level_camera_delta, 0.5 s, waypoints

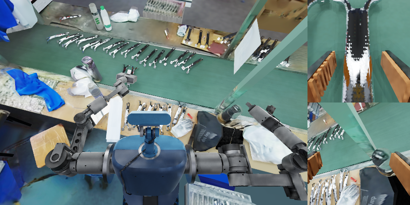R 477 666 264, 1 62 79, 84 42 -34, 68. L -179 1053 706, 18 71 68, 97 1 -26, 43. Camera 1078, 0 92 40, 100 0 0

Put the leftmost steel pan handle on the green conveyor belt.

R500500500500500500500 L495450466500497500501
